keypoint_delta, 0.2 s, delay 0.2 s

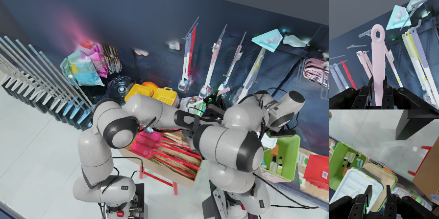R 540 1053 459, 1 100 -4, -100 1 -5, 30. L 273 904 632, 39 -5 92, 85 39 -34, 20. Camera 1988, -2 86 51, 100 2 0

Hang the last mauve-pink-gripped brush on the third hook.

R500500500 L514499535490522501522547491
